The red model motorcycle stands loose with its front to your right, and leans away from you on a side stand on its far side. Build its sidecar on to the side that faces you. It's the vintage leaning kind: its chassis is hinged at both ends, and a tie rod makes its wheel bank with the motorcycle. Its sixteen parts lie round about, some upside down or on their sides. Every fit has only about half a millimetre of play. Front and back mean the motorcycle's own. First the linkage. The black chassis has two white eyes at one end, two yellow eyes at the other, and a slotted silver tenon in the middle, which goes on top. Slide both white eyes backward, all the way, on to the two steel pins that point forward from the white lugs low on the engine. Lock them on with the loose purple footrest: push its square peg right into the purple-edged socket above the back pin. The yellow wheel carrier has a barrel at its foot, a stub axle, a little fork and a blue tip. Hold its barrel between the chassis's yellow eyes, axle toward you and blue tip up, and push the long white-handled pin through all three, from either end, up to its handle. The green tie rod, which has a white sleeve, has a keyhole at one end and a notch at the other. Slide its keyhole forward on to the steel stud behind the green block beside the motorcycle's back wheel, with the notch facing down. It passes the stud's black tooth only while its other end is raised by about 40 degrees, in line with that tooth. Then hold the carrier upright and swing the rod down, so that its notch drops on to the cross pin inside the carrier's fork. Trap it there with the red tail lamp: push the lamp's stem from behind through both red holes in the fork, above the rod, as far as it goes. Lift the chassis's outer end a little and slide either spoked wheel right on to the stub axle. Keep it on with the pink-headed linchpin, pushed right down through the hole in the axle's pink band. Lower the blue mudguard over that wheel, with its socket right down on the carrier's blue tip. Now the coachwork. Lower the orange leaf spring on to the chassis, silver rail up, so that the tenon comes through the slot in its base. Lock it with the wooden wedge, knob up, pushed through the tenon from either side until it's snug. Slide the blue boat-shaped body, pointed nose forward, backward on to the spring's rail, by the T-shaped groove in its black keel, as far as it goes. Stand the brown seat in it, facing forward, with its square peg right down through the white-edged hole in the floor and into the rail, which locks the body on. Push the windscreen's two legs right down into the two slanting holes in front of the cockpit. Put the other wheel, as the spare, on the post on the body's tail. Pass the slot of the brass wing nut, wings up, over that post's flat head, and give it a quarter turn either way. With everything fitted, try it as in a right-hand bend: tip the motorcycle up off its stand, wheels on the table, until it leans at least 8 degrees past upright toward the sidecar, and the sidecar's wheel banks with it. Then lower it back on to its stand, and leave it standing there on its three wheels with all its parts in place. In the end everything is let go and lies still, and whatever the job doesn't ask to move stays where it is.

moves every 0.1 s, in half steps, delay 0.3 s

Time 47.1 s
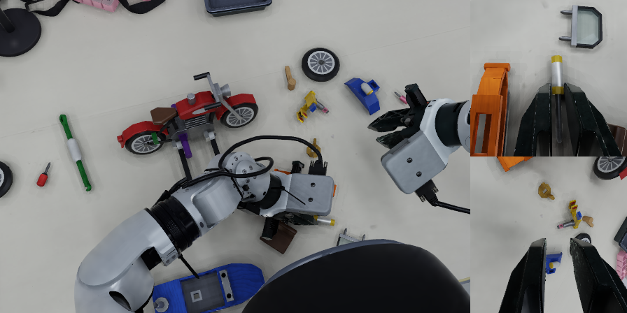C570 R550647310453584527438447558019e596589263 L534674286569570484478499402014e472631261

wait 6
L479478506
L459458511
L469460507
L488466505501494496500
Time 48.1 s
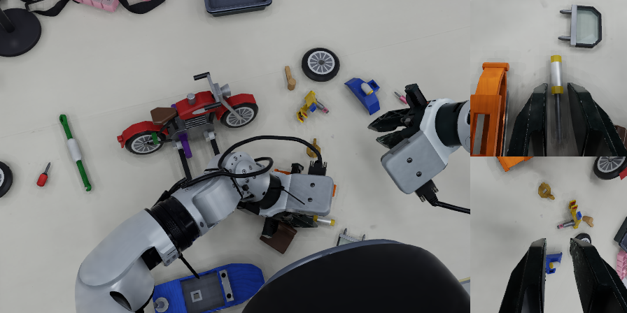C570 R550647310453584527438447558019e596589263 L534674285569570483478498402016e471631261

L497472503501488496500
R485506521500492494500 L480454511504478495500
R473514542501484490500 L464440516502472494500
R473512555505482485500 L464438514502476492500
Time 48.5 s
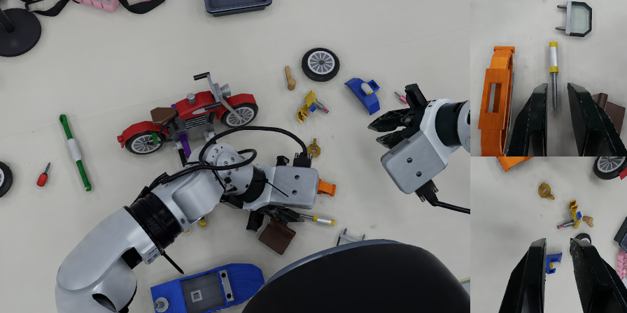C570 R550647310453584527438447558019e596590264 L529669287569570484480499402016e466628260

R480520559505486483500 L465438512502478492500
R476530558505486485500 L456438516502478492500
R474538559503486484500 L451436517502478492500
R492528539502492486500 L471454512502486494500
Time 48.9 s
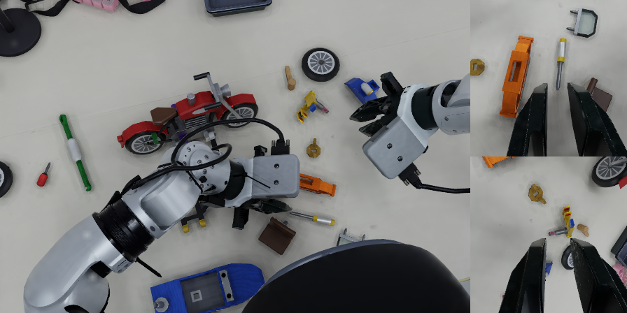C570 R545650315453586522431450552019e595600270 L522661289572569496494500400016e460625257

R493526531502492488500 L472464510502486494500
R490524526503492490500 L469468512502484494500
R483524530503490490500 L467464513502484494500
R488522526502492492500 L474468511501486496500
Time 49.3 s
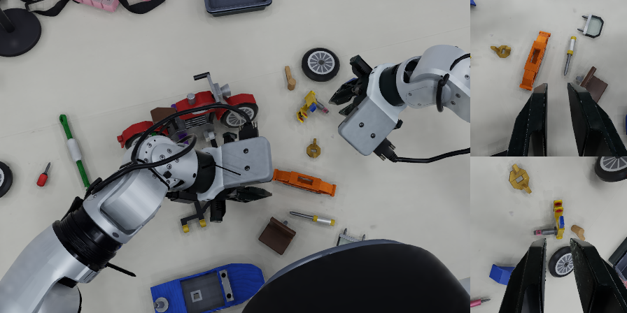C570 R540656324458589519425454547019e588609279 L515652292574567505506502400016e454621253

R489516522502492494500 L478476510501488496500
R491512516503496497500 L481484509503488497500
R488508511 L483492507503488497500
R486508511 L485494508503488497500
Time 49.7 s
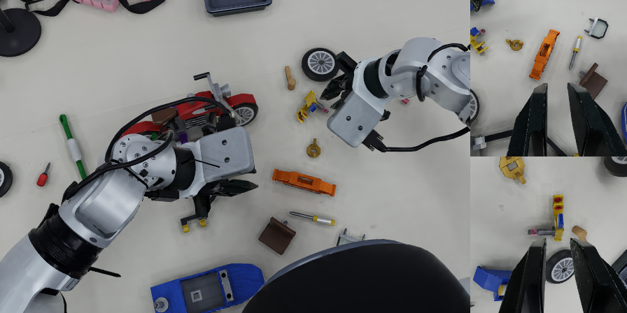C570 R538660328461590517421457544019e583612283 L510648293575565512514502401016e451620251

R484508510 L485496508501488498500
R484506510 L485496508501488498500
R486504511 L486498506501488498500
R487500509 L490498505502492499500
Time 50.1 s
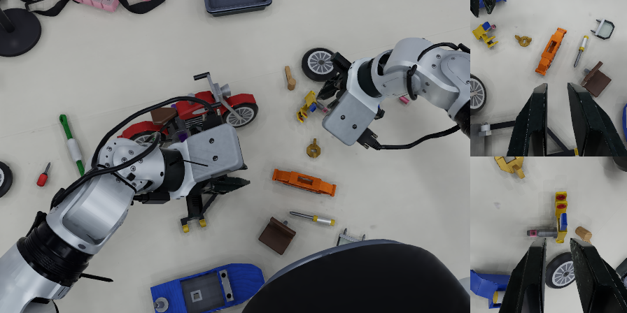C570 R537663329462591517420458543019e581614285 L507647294575564517520502402016e450620248

R490496505 L494496505
R491492503 L495496503
R491490503 L495496503
R491490503 L497496503
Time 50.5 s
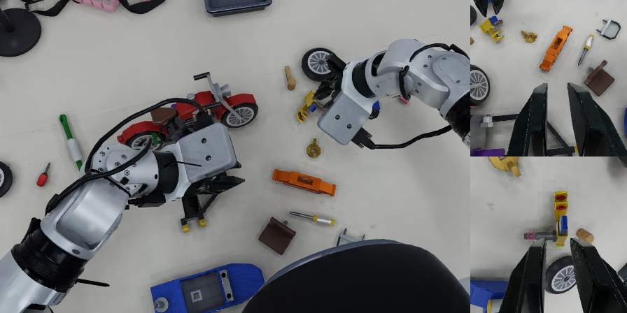C570 R537665330462591517420458543019e579615285 L506647295575563521525502403016e449620247

R491490503 L497496503
R493494502 L497496503
R496496501
R496498499
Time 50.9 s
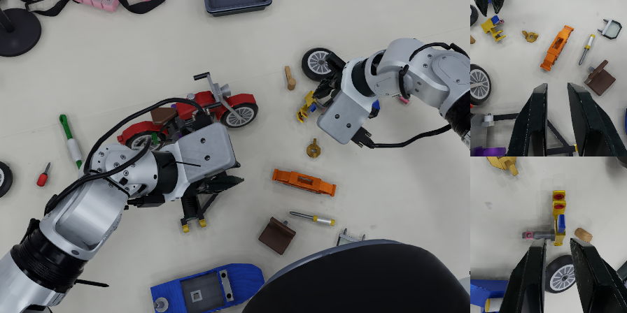C570 R536665331462591518420458543019e579615286 L506647295575563521526503403016e449620247

hold
hold
hold
hold
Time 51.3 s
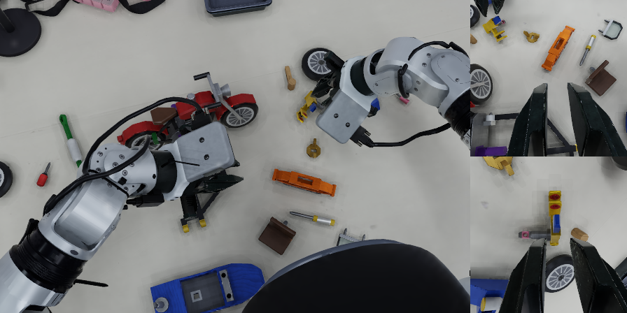C570 R535664331461590518420457542019e578615286 L505647295575563522526503403016e449620247

R497512503
R493520504
R494524507499500498500
R497516503
R499514504
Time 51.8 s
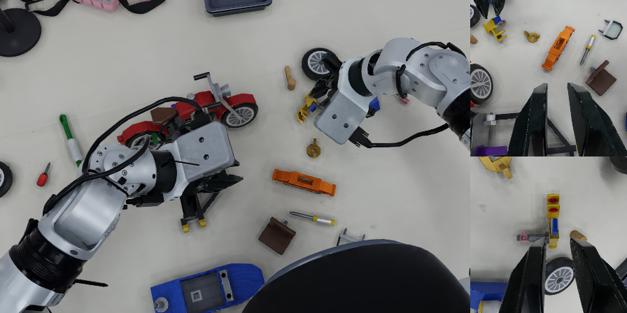C570 R535665331461590518420457541019e578615286 L505647295575563522526503403016e449620247

R499514502
R495516503
R495516503
R495518503
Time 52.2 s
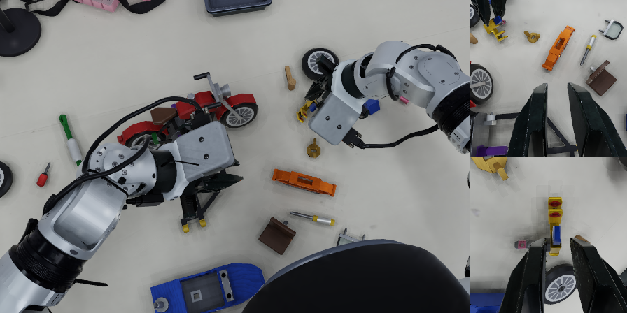C570 R534668332462591517419458542019e576616287 L505647295575563522526503404016e449620247

R499512502
R501506502
hold
hold
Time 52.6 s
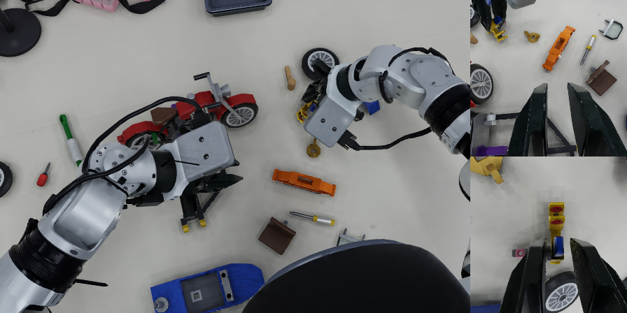C570 R533671332462591517419458542019e574618287 L505647295575563522526503404016e449620247

hold
R498500499500500500480
R498500499500500500480
R500500500500500500492
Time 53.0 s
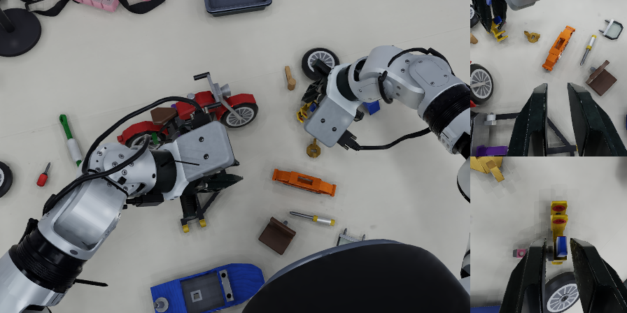C570 R533671332462591517419459542019e574618287 L505647295575563522526503404016e449620247

R501500498500500500492
R501500498500500500492
hold
hold
hold
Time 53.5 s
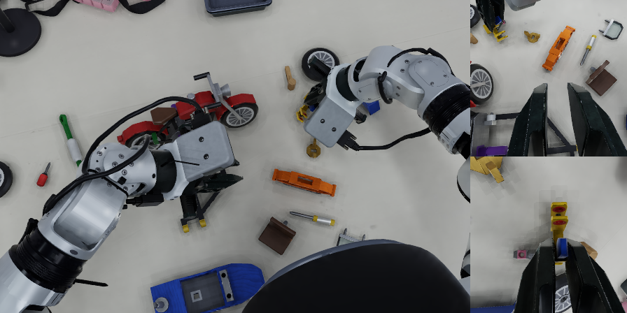C570 R532671332462591517419458541008e574618287 L505647295575563522526503404016e449620247

hold
hold
hold
hold
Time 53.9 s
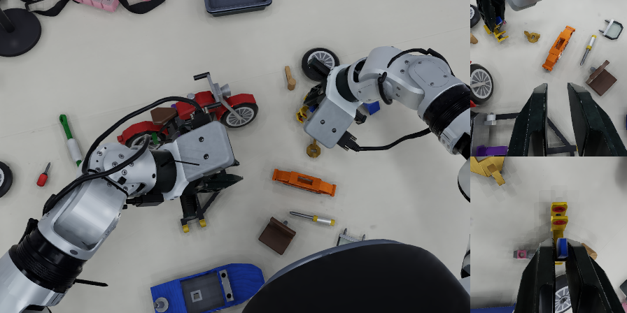C570 R533671332462591517419458541008e574618287 L505647295575563522526503404016e449619246

R500480500 L485484495510498503506
R500460500 L471468493522494504506
R489452495490508512492 L462458488527494506500
R479454487480514523492 L464458487526498504500
R467456469472520529492 L475470494526498504500
R463452457470522531492 L485480500526498504500
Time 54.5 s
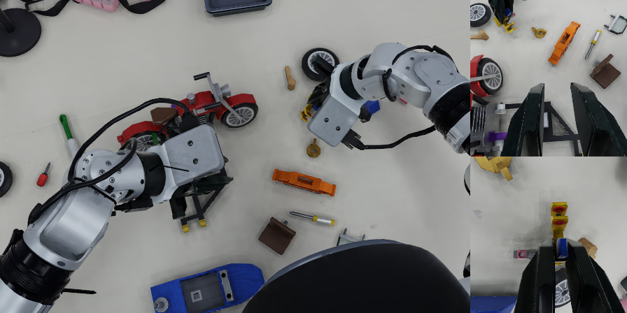C570 R534669331463592516419460542008e575617287 L501644295572563529529510405021e447618243

R453448446470520529492 L496490501518498503500
R446444444473518527492 L498496501510500503500
R454454453480514523492
R456456453481514521492 L498504501
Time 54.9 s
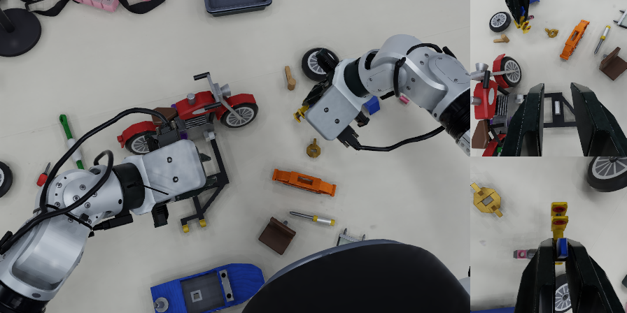C570 R530662326452587507431457558008e579616285 L497639294570560539530524408022e444615236

R453458448481516521492 L498504499
R454458451481516521492 L498504499
R452460450479516521492 L500504500
R450460452479516521492
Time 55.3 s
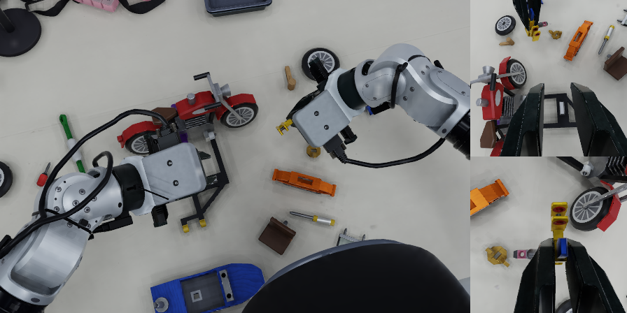C570 R522655316442581500442458570008e582615283 L497638294570559540529528409022e444615235

R455464455482516520492
R460472461482514520492
R466476469484514518492
R468480474487512517492
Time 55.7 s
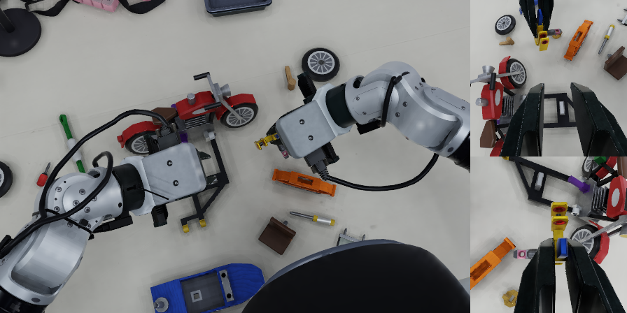C570 R514649307433574496454462580008e583615282 L497638294570559540530528409022e444615235

R473482479490510514492
R481486486493506510492
R484490491493506508492e492520498
R483494493493506508492e490522497
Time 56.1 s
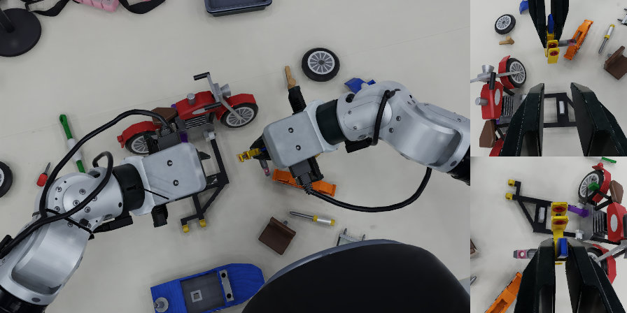C570 R509646301427568495463467587008e583617282 L497638294570559540530527409022e444615236

R481496494495508511492
R484496499497508510492
R482496497495508509492
R485494495495506509492
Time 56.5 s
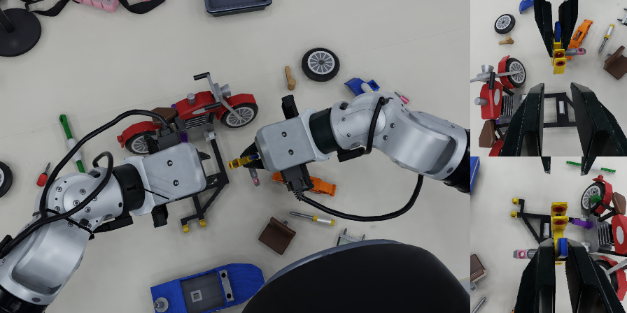C570 R506645299423564493467471590008e582620282 L497638294570559540530527408022e444615236

R490494497496504505492
R494494500
R495494503
R495494503
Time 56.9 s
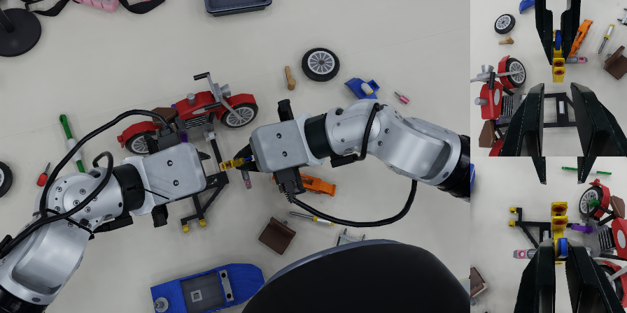C570 R504645298421561494472473592008e581622281 L497638294570559540530527408022e444615236

R495494503
R495494503
R497494503
R499496504
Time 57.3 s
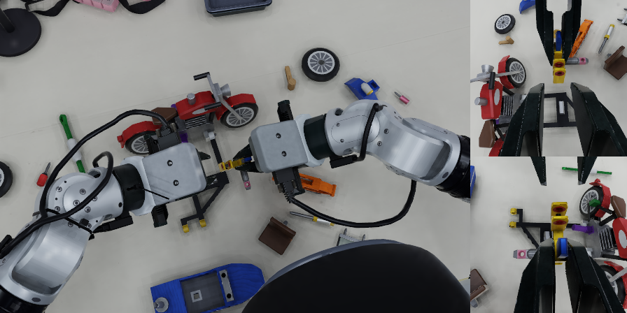C570 R503645298421561494473474593008e580622281 L497638294570559540530527408022e444615236

hold
hold
hold
hold
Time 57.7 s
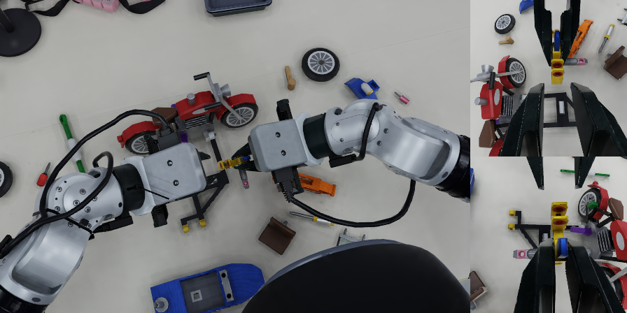C570 R503645298420560494473473592008e580623281 L497638294570559540530527408022e444615236

L507510504
L512516508499502498500
L514518508
L512514510
L512510508
L512508508
L510510507
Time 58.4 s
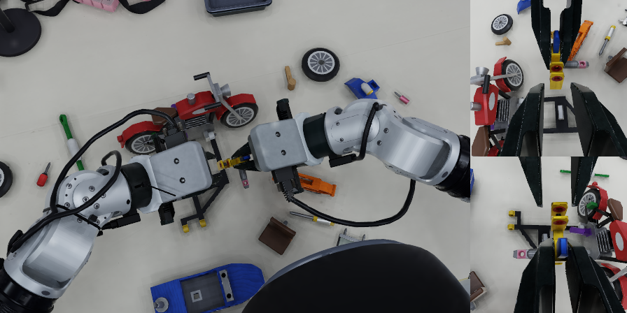C570 R503645298420560494473473592008e580623281 L498641295571559539530526408022e445617237

L510510507
L510508507
L505506504
hold
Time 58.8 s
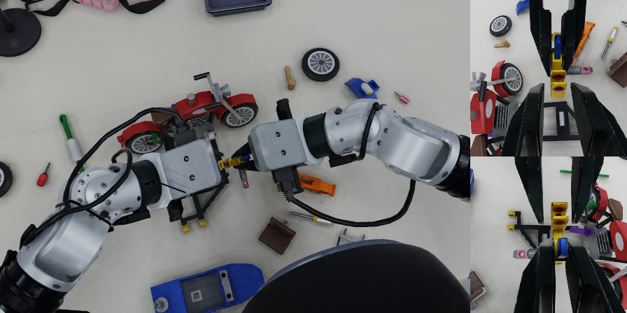C570 R503644298420560494473473592008e580623281 L501643296571559539529526408022e446619239

hold
hold
L502498499
L502496499
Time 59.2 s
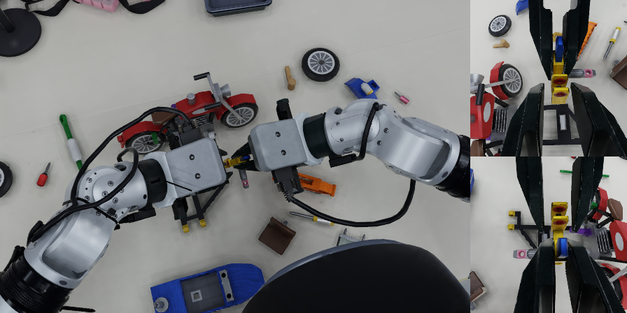C570 R503644298420560494473473592008e580623281 L502644297571559539529526408022e447620240

hold
hold
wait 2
L500498500502500501478
L500498500502500501478
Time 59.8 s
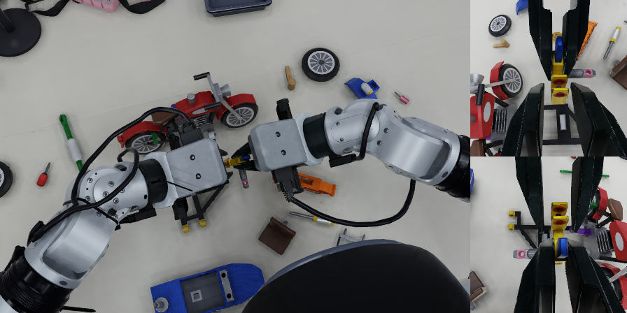C570 R503644298420560494473473592008e580623281 L502644297570559539529526408022e447620240

L500500500500500500490
L500500500500500500490
L500500500500500500490
hold
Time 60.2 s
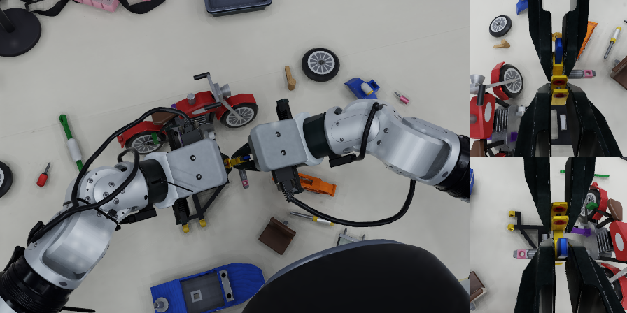C570 R503644298420560494473473592008e580623281 L502644297570559540529527408011e446619240

hold
hold
hold
R500500500500500500514
R500500500500500500510
R500500500500500500507
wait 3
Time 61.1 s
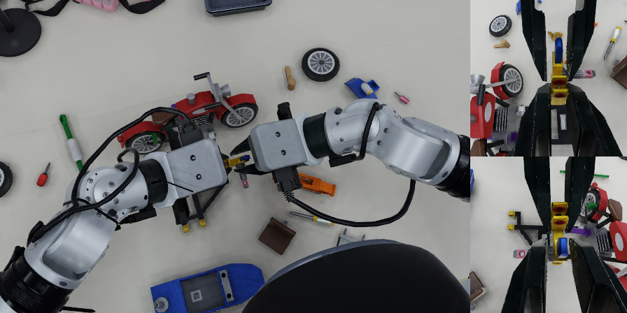C570 R503644298420560494473473592017e580623281 L502644297570559540529527408011e446620240

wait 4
R500500500500500500506 L497496497499492496490
R500500500500500500506 L491494495498482493490
R525484501 L477498487495472490490
R549466502 L464502481493468488490
R549464498 L468502482495474490490
R536480486491508502500 L475508486497474489490
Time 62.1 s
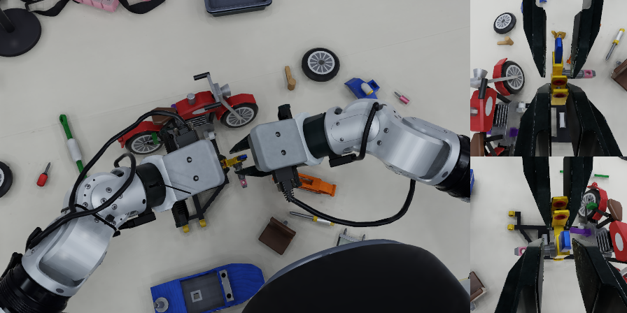C570 R503644298420560495473472592022e581622281 L500643297569558544536526410011e446620238

R531498480484522497500 L476518489498470487490
R547520475483528495500 L482516490498478491490
R557534469483526493500 L494500498501490496490
R555536471487522494500 L502494501
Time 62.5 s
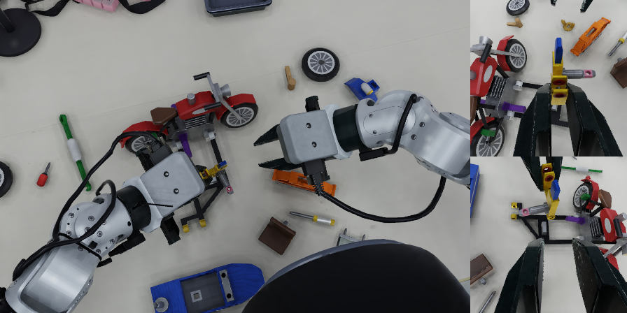C570 R511640299420560497477474594022e587618277 L494646293563556554553519418011e444620230

R548530473492518498500
R550534471492516500500
R550538473492516500500
R546534478496514499500
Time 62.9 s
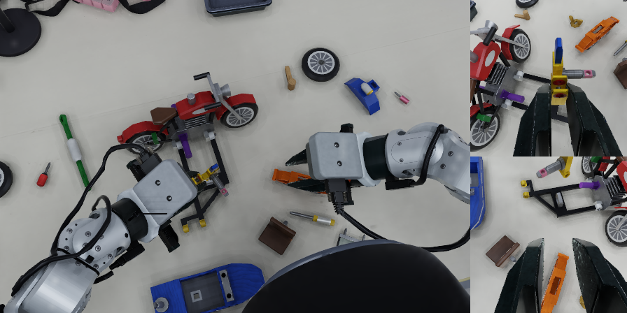C570 R521647294424565504492484598022e594617268 L493646293561554558560518422011e444620227

R548540479497516497500
R546542478495516496500
R539540482494516498500
R531534486494514498500
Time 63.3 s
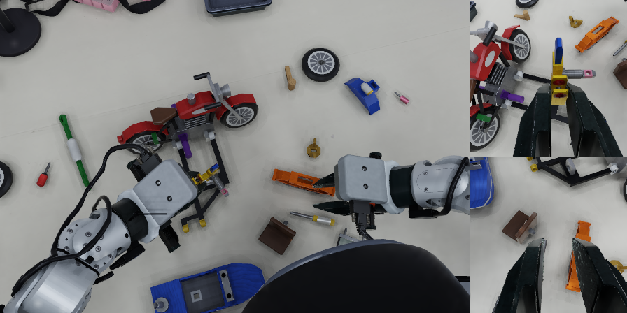C570 R531655289426567508503492600022e600615258 L493646293561554558560518422011e444620227

R525532485493512496500
R521528485493510496500
R517524486492508498500
R512524487492508498500
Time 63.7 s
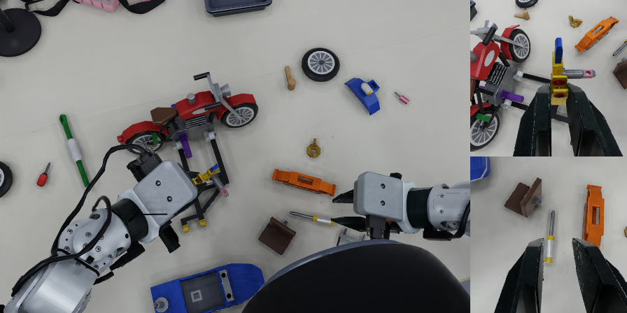C570 R538662286428568513513495599022e602614250 L493646293561554558560518422011e444620227

R506524487492508498500
R503526484490508497500
R505528483489508497500e499500502
R505526483489508497500e499500502
